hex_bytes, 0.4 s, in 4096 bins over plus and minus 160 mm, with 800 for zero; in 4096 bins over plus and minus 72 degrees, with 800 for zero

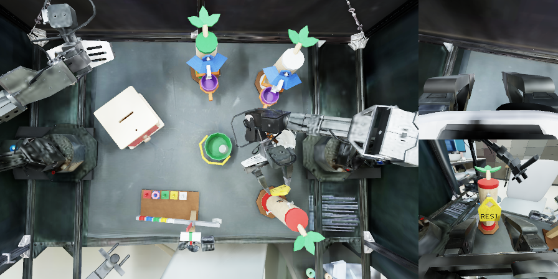R 223 673 -99, 35 19 -92, -93 -2 -36, 53. L -309 648 295, -12 77 63, 98 1 18, 34. Camera 852, 3 100 6, 100 -3 0

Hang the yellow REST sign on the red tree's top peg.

8268138757F47EA7EF6C5800800800800800800842
